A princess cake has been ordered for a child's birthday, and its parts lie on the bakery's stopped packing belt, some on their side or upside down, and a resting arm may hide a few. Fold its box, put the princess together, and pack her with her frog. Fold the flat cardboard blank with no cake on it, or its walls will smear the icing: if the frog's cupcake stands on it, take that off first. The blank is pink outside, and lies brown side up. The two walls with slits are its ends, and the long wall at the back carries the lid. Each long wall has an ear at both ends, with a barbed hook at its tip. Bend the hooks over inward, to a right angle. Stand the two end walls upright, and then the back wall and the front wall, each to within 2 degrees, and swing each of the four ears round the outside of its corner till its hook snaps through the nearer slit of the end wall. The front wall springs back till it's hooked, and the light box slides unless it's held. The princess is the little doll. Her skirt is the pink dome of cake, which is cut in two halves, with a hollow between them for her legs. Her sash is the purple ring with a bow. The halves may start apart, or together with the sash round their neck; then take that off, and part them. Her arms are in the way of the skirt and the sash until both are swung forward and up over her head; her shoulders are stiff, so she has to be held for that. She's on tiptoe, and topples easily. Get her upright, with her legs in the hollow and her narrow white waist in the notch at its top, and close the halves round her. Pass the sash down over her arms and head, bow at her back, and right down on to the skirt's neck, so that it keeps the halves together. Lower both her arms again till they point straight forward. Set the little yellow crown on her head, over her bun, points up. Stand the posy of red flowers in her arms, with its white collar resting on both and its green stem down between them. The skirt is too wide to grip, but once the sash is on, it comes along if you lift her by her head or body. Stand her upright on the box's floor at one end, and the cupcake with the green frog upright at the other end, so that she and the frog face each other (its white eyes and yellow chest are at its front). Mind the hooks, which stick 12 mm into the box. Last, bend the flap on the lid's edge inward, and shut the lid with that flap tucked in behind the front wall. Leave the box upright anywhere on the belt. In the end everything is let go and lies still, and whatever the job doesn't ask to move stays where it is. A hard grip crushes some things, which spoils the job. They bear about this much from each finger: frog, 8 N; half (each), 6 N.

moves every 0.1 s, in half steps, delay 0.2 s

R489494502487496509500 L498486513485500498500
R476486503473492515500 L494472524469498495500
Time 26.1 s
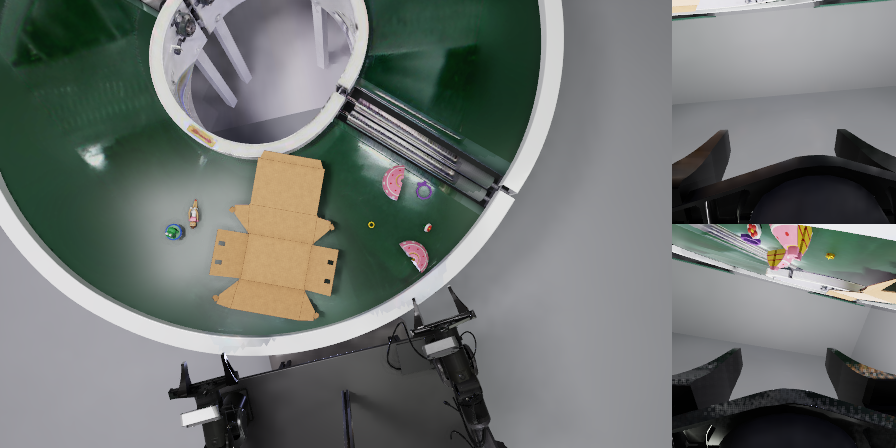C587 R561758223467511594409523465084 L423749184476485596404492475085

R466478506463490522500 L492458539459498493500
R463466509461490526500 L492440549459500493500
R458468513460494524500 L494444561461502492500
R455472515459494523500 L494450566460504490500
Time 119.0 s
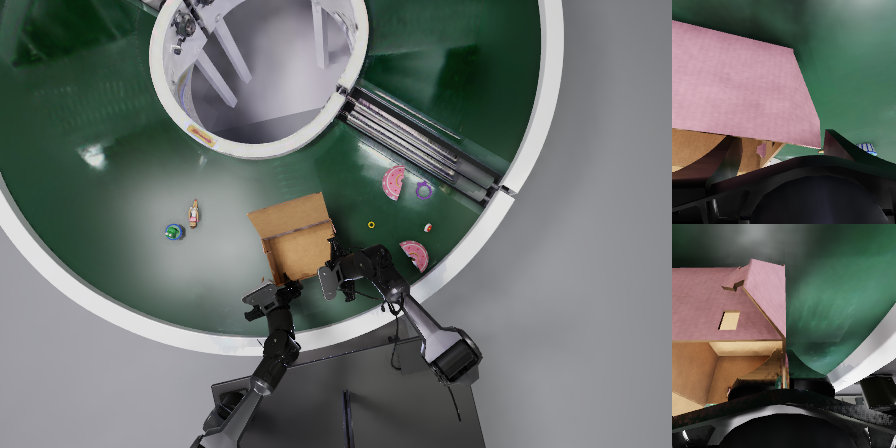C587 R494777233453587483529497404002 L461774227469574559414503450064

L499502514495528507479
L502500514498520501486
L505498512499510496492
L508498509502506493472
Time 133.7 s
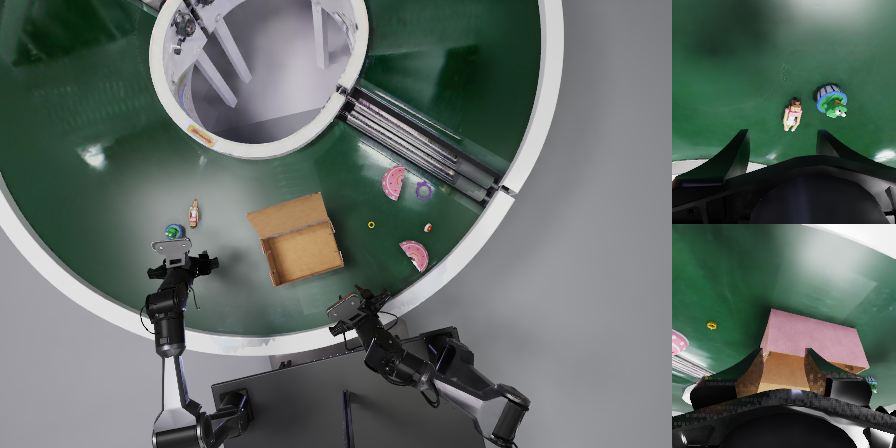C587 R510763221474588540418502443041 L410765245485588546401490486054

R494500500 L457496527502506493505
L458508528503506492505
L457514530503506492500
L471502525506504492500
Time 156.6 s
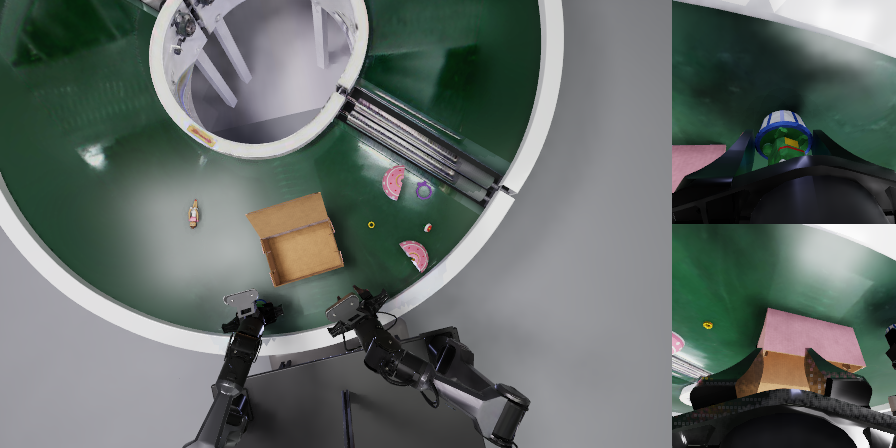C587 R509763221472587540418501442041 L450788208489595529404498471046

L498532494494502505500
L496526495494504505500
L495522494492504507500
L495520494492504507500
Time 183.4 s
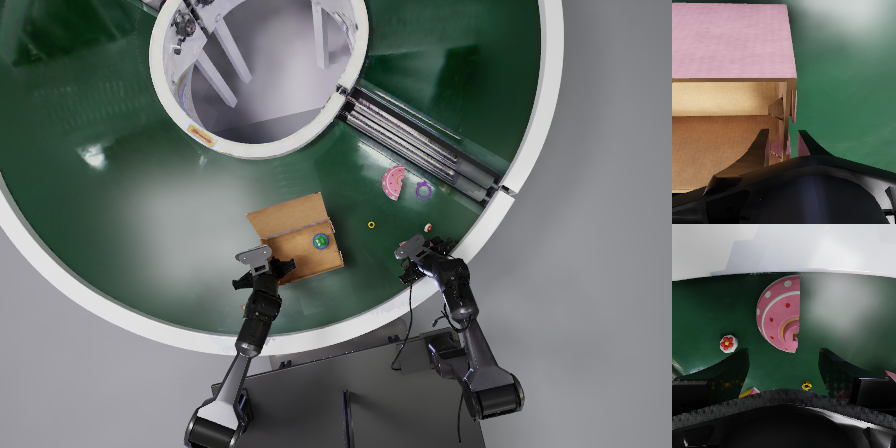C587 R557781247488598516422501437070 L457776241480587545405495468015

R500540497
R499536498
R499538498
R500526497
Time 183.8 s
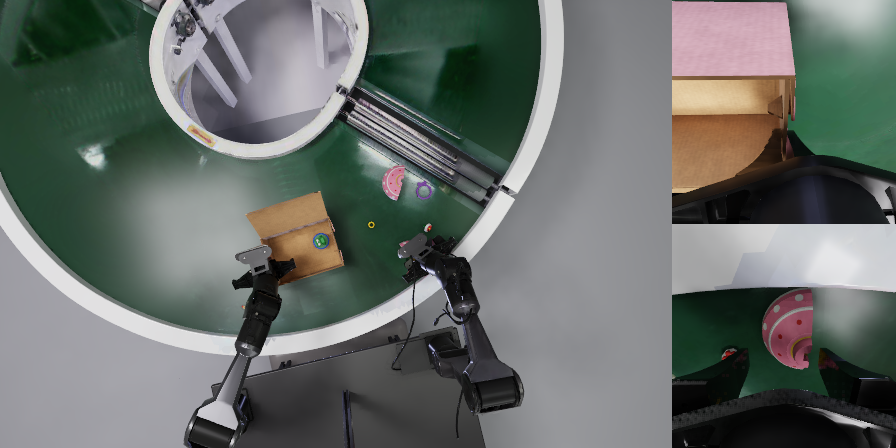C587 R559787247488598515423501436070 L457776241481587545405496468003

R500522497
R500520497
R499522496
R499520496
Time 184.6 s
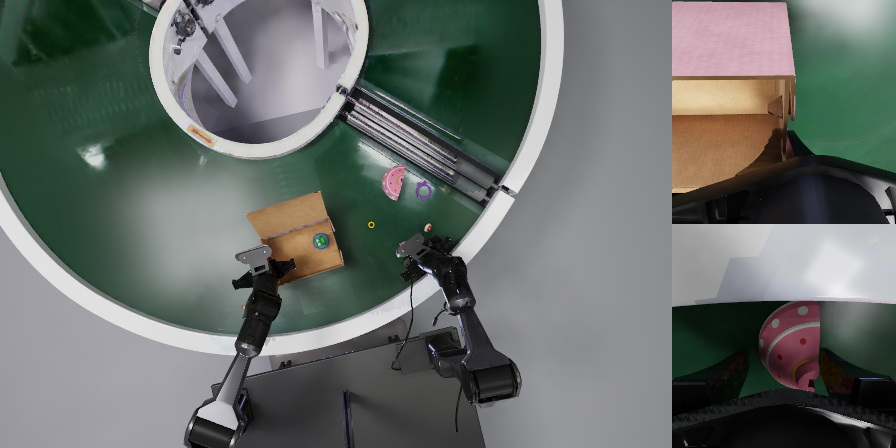C587 R559794247488598515423501436070 L457776241481587545405496468003

R500506494
R500504494
R499504496
R499504496
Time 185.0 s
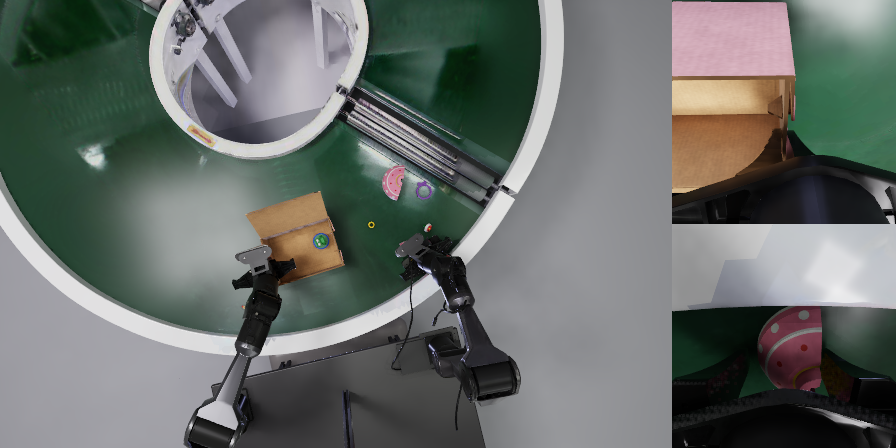C587 R559796247488598515423501436070 L457776241481587545405496468003

R499502496
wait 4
L487502498
L475504495500498500498
L458504494498496501498
L448504492498494501498
L433506490498494501499
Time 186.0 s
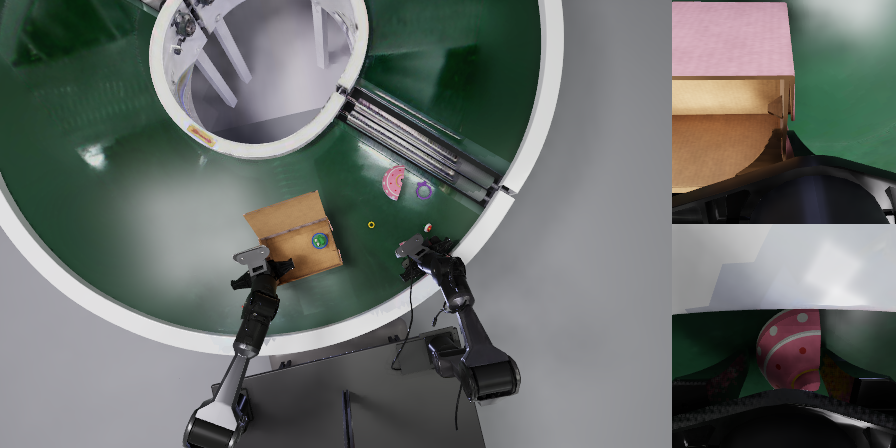C587 R559796246488598515423500436070 L456776241481587545406496466003

L420508487498494501499
R500500500500500500479 L410508485497492503499
R502500499500500500479 L407506485497492503499
R502500499500500500489 L434506488497496503499
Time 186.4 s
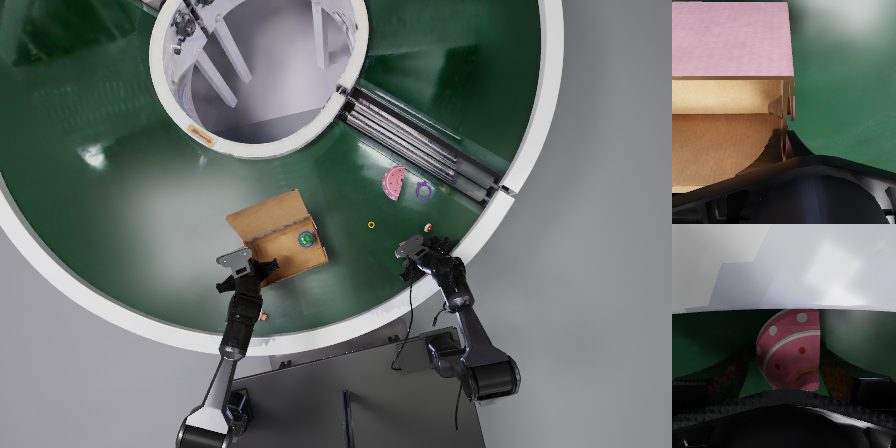C587 R559796246488598515423500436065 L445775240479587545408497462003

L436508487497496503499
L430510487498494501499
L441510487
L437508489497496503499
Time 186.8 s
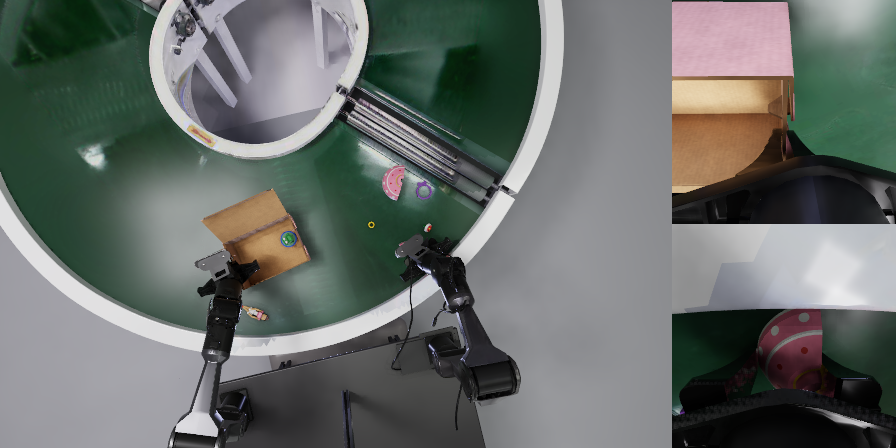C587 R559796246488598515423500436052 L433775238476587543410497457003

L441508490497496503499
L442508492
L450508491498496501499
L457510493
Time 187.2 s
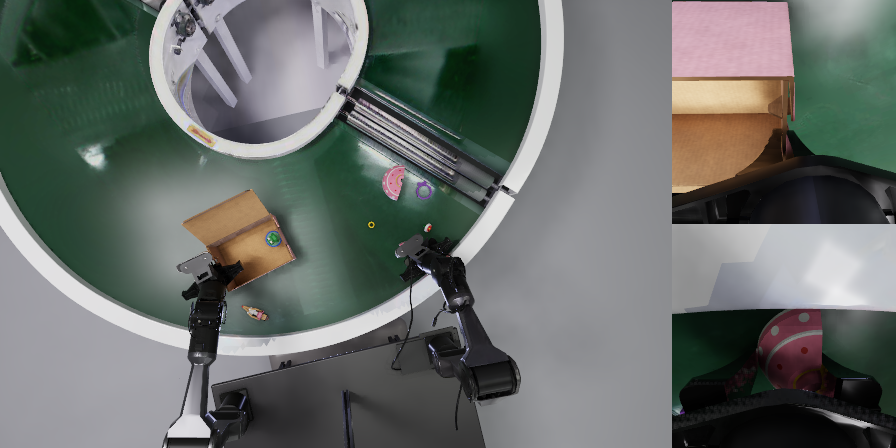C587 R559796246488598515423500436052 L423775237474587542412496453003

L464510492
L471508494497500500499
L480508496
L483508496
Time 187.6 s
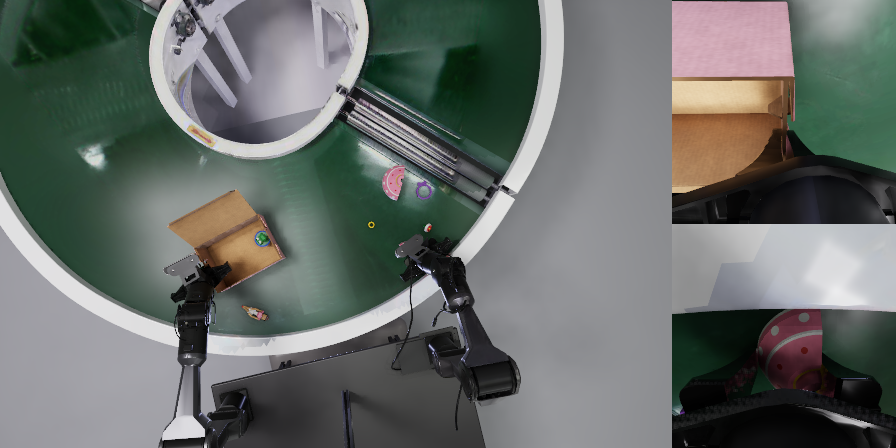C587 R559796246488598515423500436052 L416775236473587542413496451003

L482508495497500500499
L478510496
L478510496497498500499
L480510496
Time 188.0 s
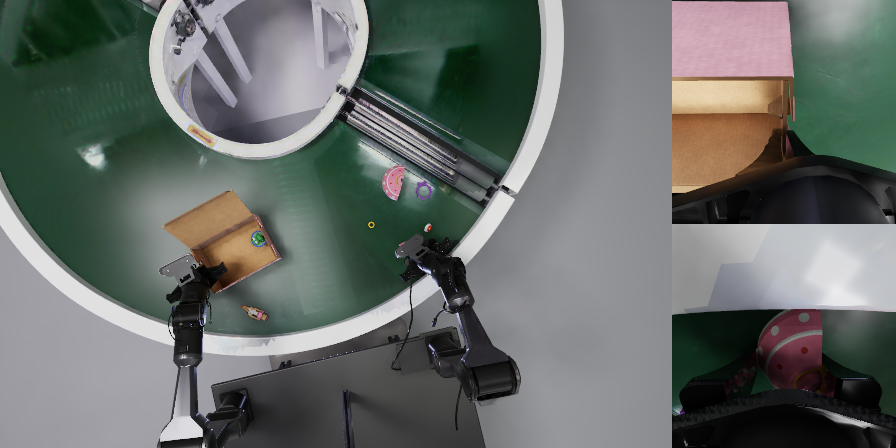C587 R559796246488598515423500436052 L413775235473587542413496451003

L487510498
L493510498
L496510498
L496510498
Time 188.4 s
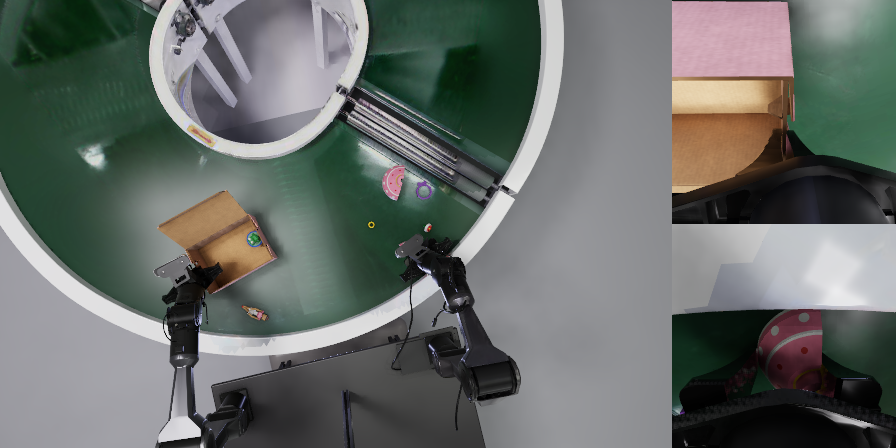C587 R559796246488598515423500436052 L411775235472587541414496450003

L496510498
L497510500
L499508498
L499508498
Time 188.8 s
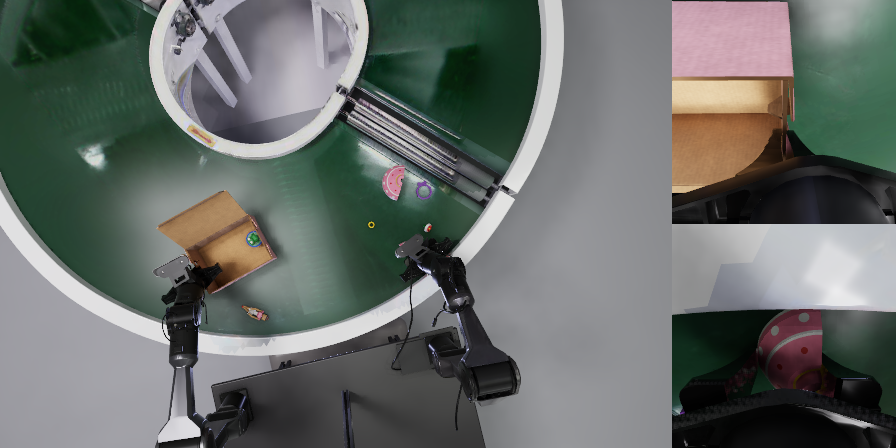C587 R559796246488598515423500436052 L411775235472587541413496450003

L500508500
L500506500
L502506499
L502504499
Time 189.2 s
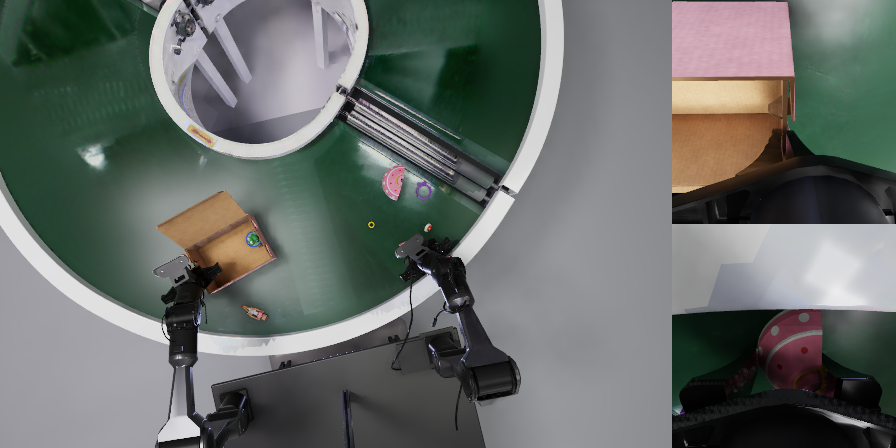C587 R559796246488598515423500436052 L411775235473587541413496450003

hold
hold
R500494500 L502502499498500501535
R500490500 L502502499500500500535
R500490500 L503496500503500500525
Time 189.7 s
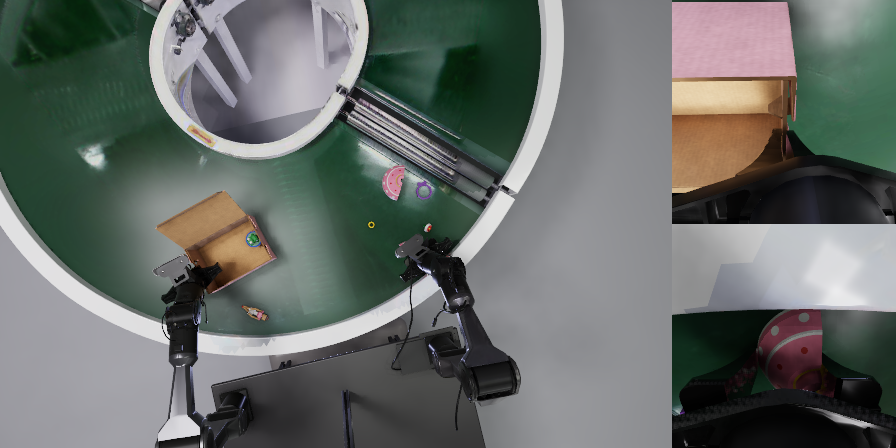C587 R559796246488598515423500436052 L410776235472587541413496450007

R498490504 L502486506506500500505
R498492507 L502486509506500500500
R498492507 L502486509
R498492507 L502486509
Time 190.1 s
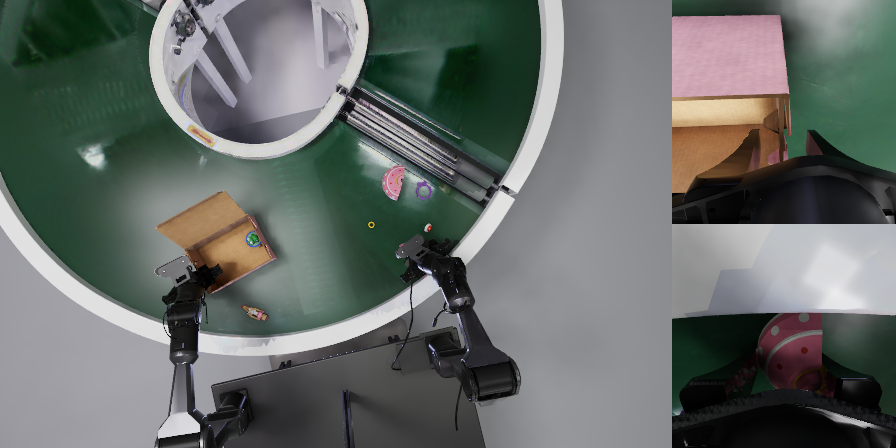C587 R559796245488598514423500436052 L410778234472588538413494451036

R498492507 L501486507
R498492507 L501488507
R498492507 L500492506
R498492507 L500496503
R498494507
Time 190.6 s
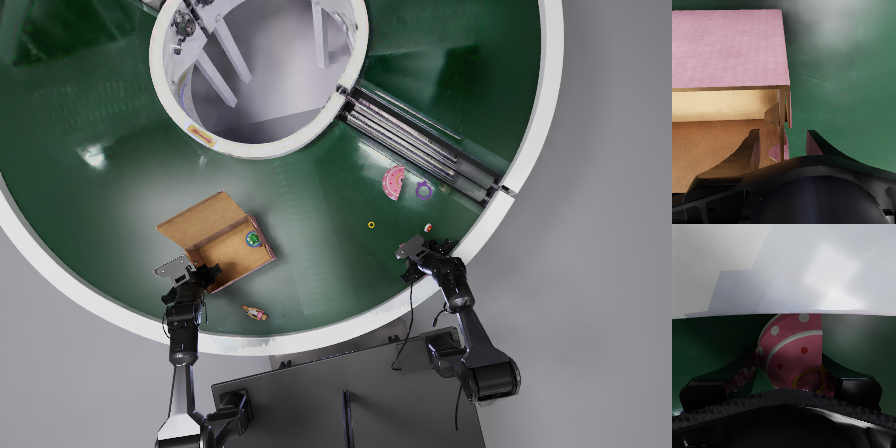C587 R559796245488598513423499436052 L410777234472587540413495451036

R498496504
hold
hold
hold
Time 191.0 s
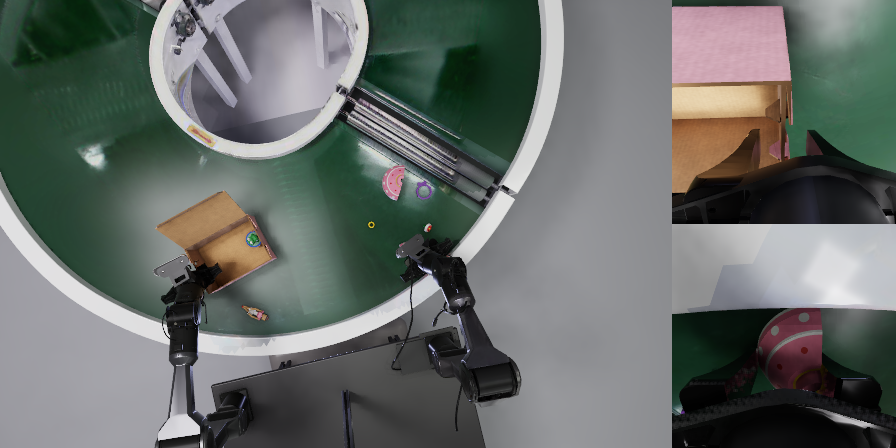C587 R559795246488598514423500437052 L410776235472587540413495450036

R486484502500492500500
R470468502502484499500
R447470503502474499500
R430482502500466500500
R420494503500460500500
R416504501499458498500
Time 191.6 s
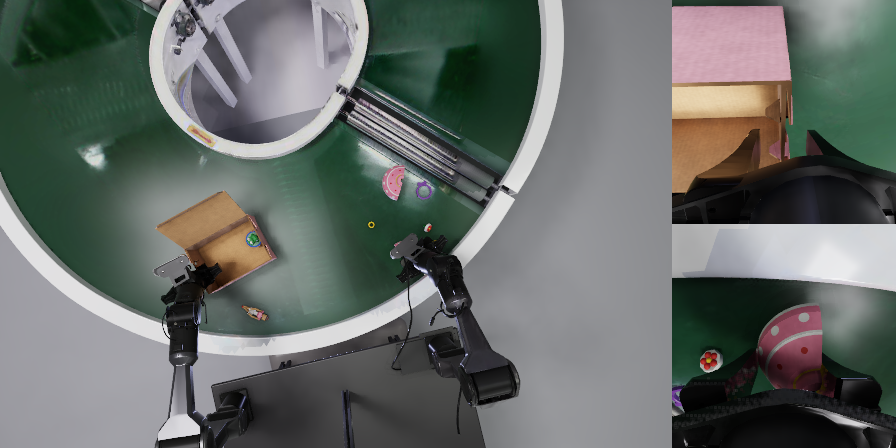C587 R553790247487598515429501430052 L410776235472587540413495450036

R413508501497458500500
R413508501496458501500
R413506501496458501500
R413506501498460501500
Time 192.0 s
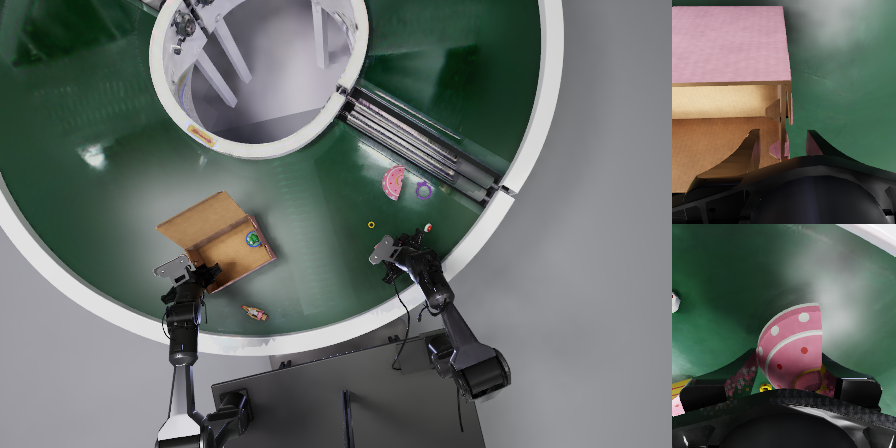C587 R540790248485598512447502415052 L410776235472587540413495450036

R419504499498462501500
R425504499498466501500
R431502499496468501500
R432500498497468503500
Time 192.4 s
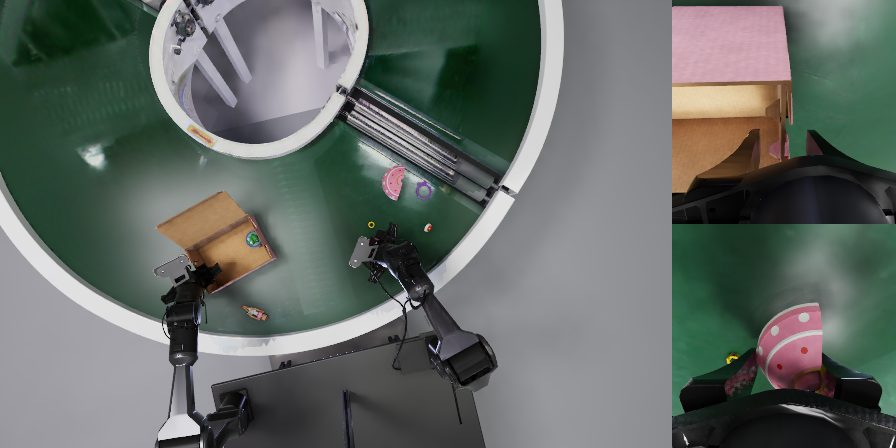C587 R527791249483598508468502405052 L410776235472587540413495450036

R434498497497468503500
R434498497498470501500
R434498497498470501500
R434496497498470501500
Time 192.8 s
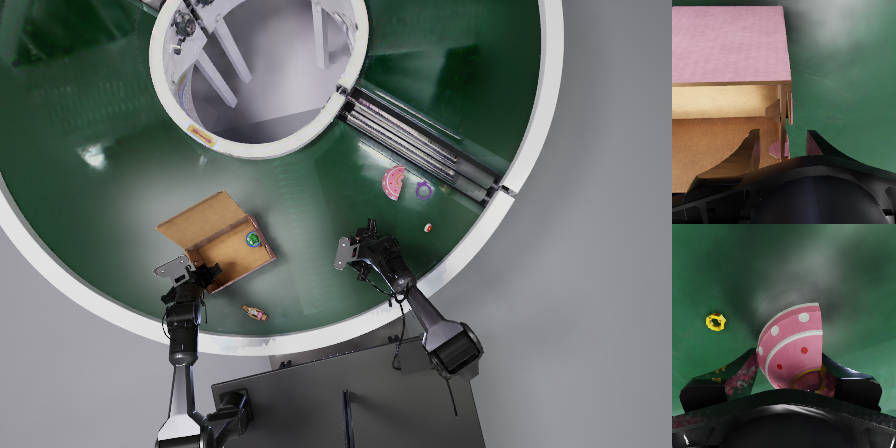C587 R516791250482598505485502401052 L410776235472587540413495450036

R439496497497470503500
R445496498497474503500
R461494494497480503500
R465494493498484504500
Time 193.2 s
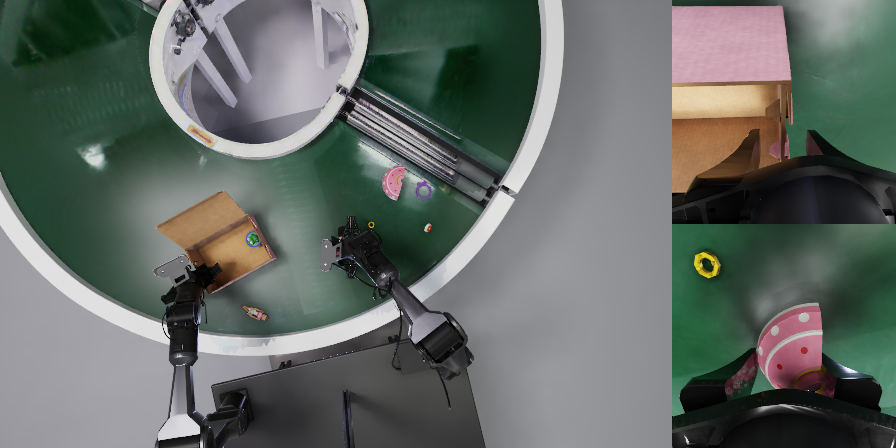C587 R506792251482598501502502400052 L410776235472587540413495450036

R469496492498486504500
R471494494498488504500
R476492494498490504500
R483496493498494504500
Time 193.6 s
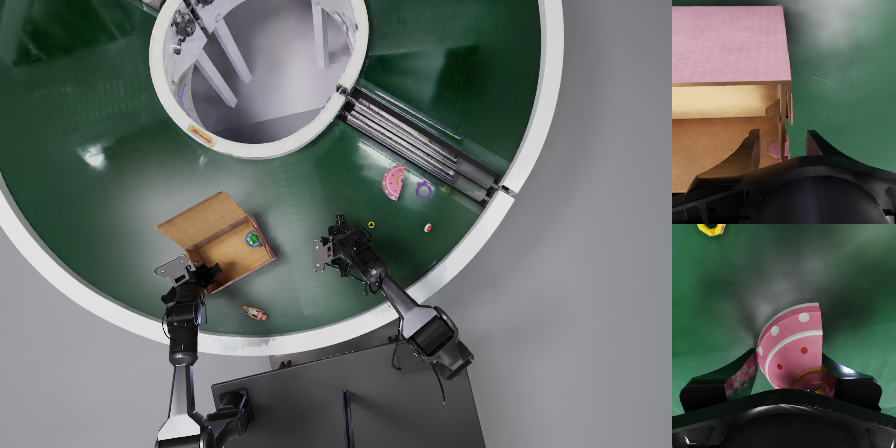C587 R501794251482598500511501401052 L410776235472587540413495450036

R489498494
R489502494
R489504494
R489500494
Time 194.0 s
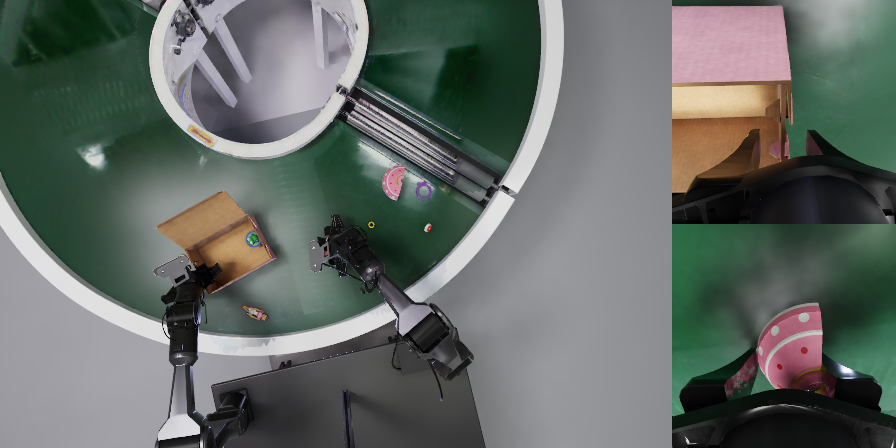C587 R499795251483598498514501401052 L410776235472587540413495450036

R490498495
R492496494
R492496494
R492496494
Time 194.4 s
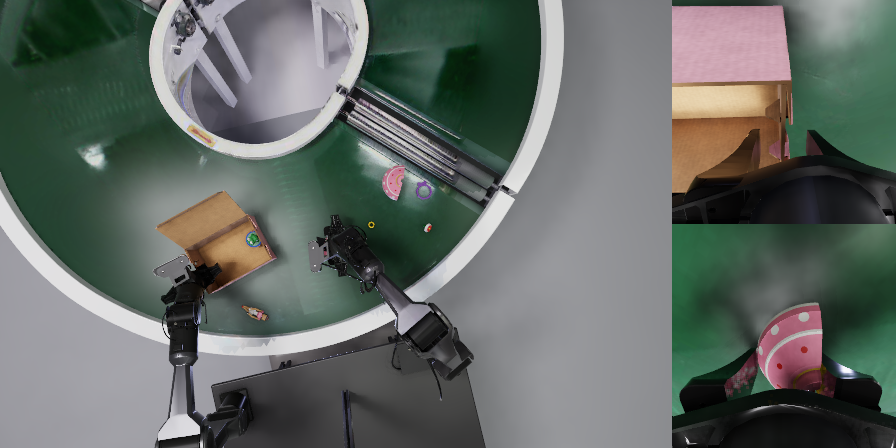C587 R499796251483598498514501401052 L410776235472587540413495450036

R492496494
R495496494
R498498494
R500498497
hold
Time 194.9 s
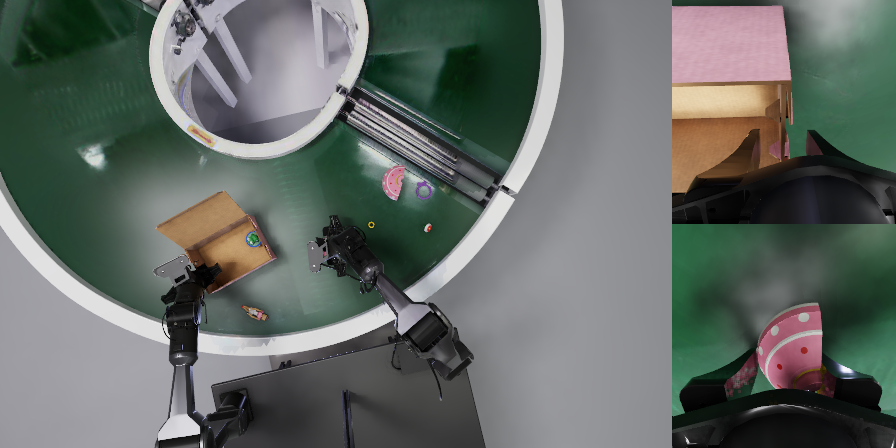C587 R498796251481598498514501401052 L410776235472587540413495450036

hold
hold
hold
R502498499500500500512
R502498499500500500512
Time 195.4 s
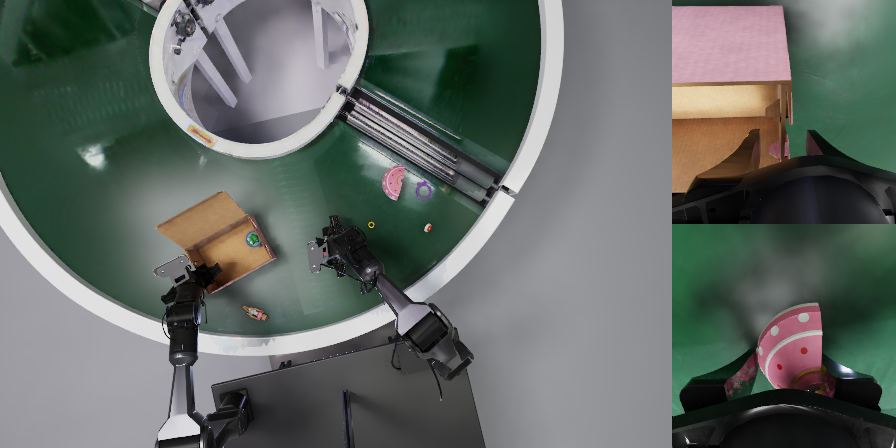C587 R497796250480598498514501401052 L410776235472587540413495450036

R502498499500500500507
hold
hold
hold
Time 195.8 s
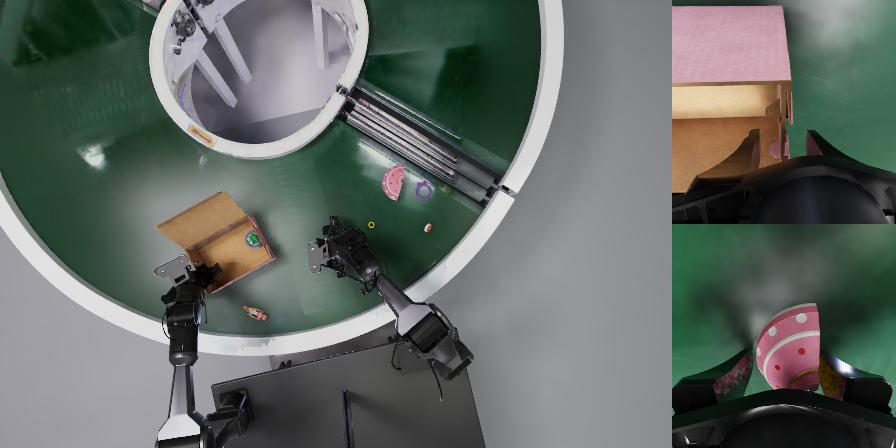C587 R498796250480598497514500401062 L410776235472587540413495450036

R501482502
R501466502
R501452502
R500442503
R506438500502508499500
R513438499502516499500
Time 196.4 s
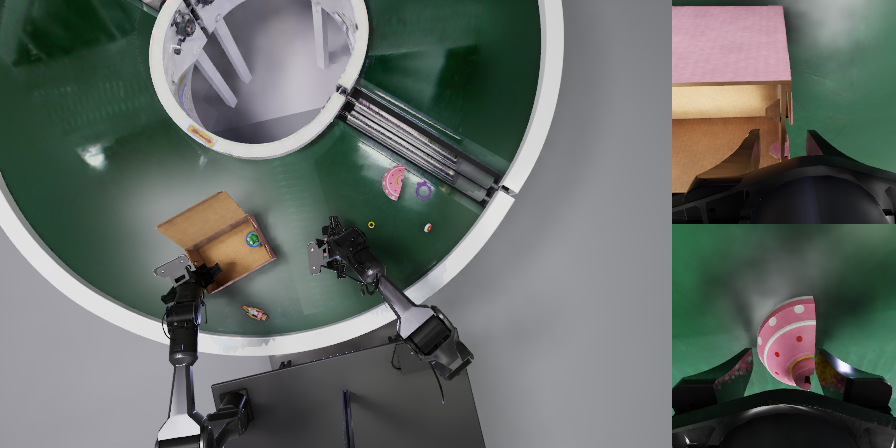C587 R497791250480598497515501401062 L410776235472587540413495450036

R527452492502530499500
R539466484503540500500
R552482484500548500500
R557494490503550500500
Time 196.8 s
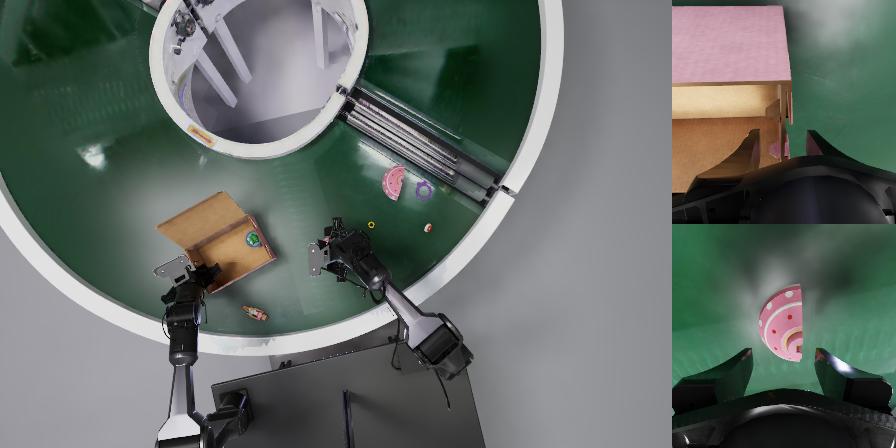C587 R499782248479598500505501400062 L410776235472587540413495450036

R559498513504552502500
R560500530504554502500
R556502549505554503500
R553504557506554500500
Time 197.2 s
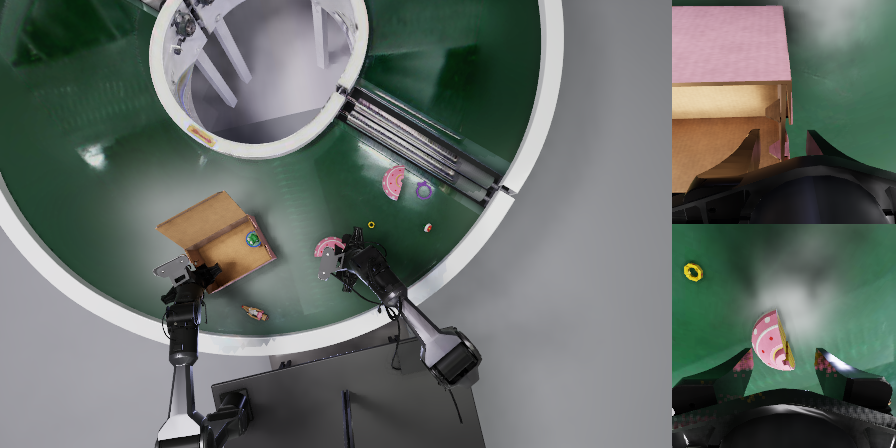C587 R508779244479598505479500402062 L410776235472587540413495450036

R548504564506552500500
R544504565506552500500
R544506568507552502500
R541504571507552502500
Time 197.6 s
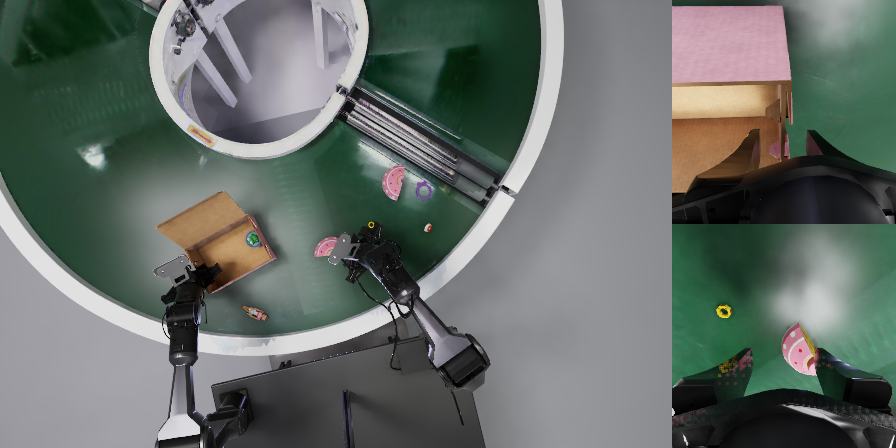C587 R516779251481598511452501412062 L410776235472587540413495450036

R540504574507552502505
R540506574507552502505
R540506576507552502500
R540506576508552501500
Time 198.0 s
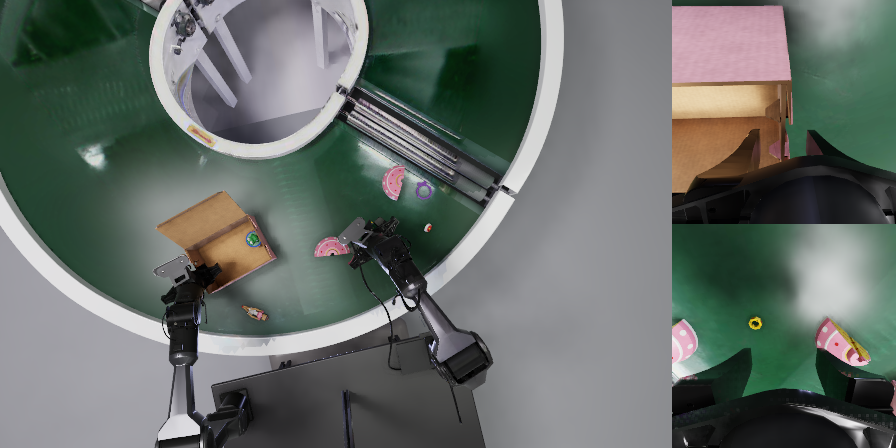C587 R522778258484597517430501429066 L410776235472587540413495450036

R537506579508552501500
R536504580508552501500
R531504584508552501500
R528502584507552499500
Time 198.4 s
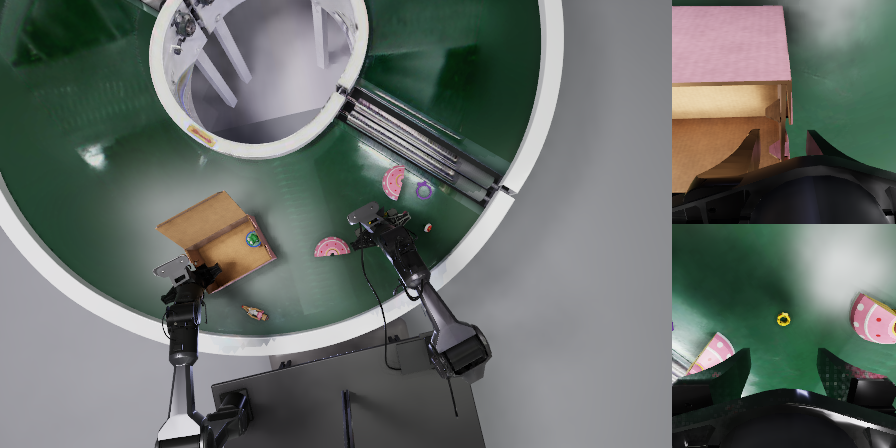C587 R527779267489597522412501452067 L410776235472587540413495450036

R524502582507552499500
R519500579506552498500
R513500576507550499500
R509498569507544499500
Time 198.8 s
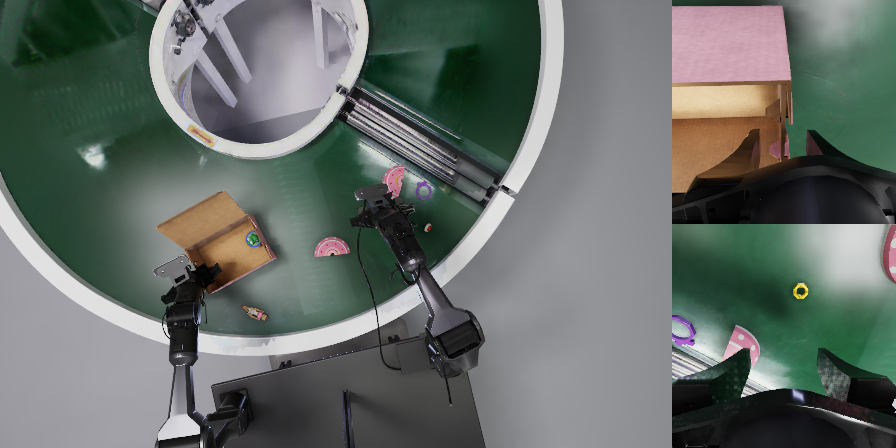C587 R529779278494596526402500478067 L410776235472587540413495450036

R507498557506534498500
R508496552507528496500
R510494545507524496500
R509492540507520496500
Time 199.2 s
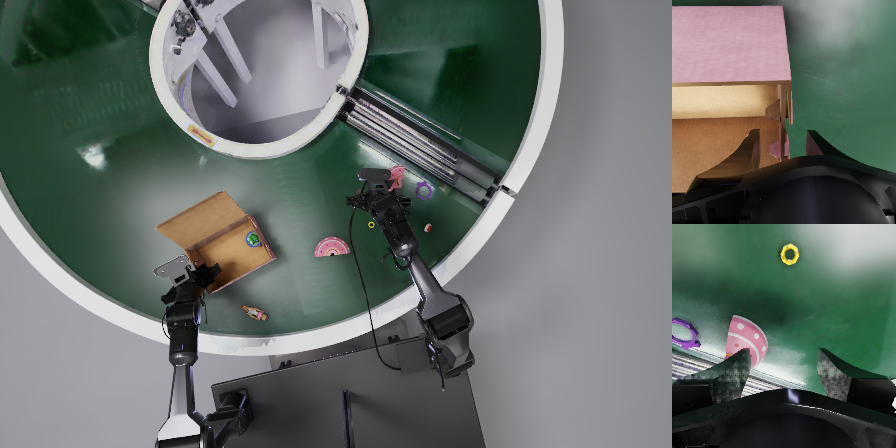C587 R529780286499597526400499501067 L410776235472587540413495450036

R507492536507518496500
R508490533508514493500
R509490532508514493500
R508490533509514495500
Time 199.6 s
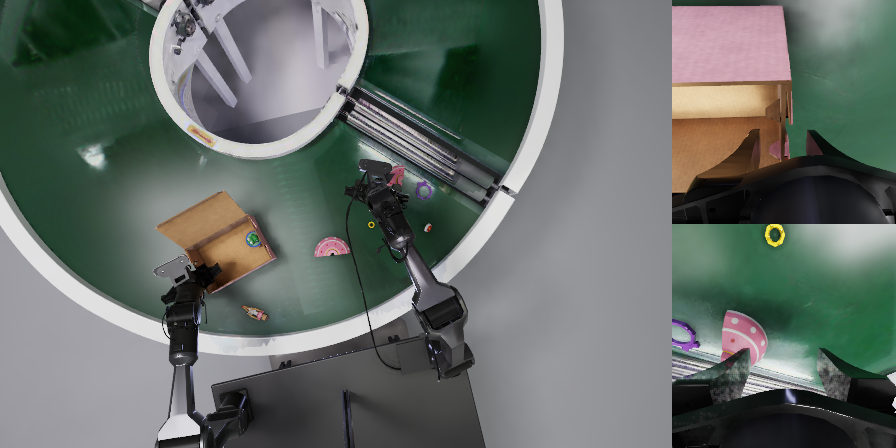C587 R528781290502597526401499513067 L410776235472587540413495450036

R508488530509512495500
R510490526509508495500
R510488521508504493500
R511488519508502493500
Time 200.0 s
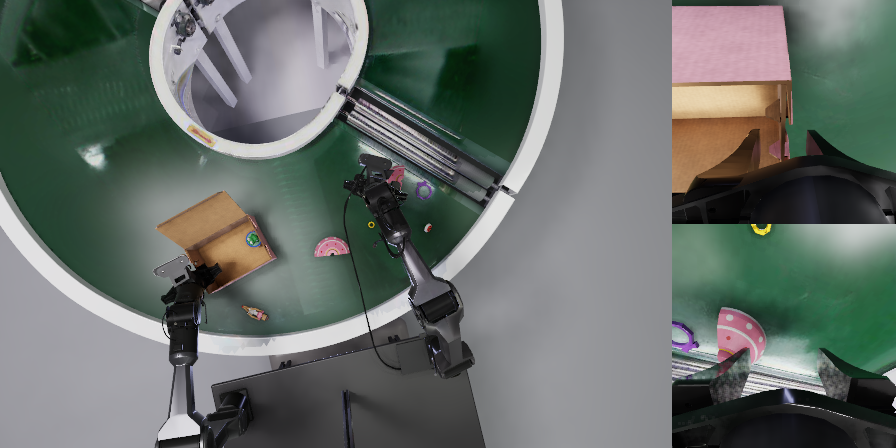C587 R527781292504597526402499519067 L410776235472587540413495450036

R512488516508500493500
R512488516510500494500
R510490515509500495500
R505490512506500498500
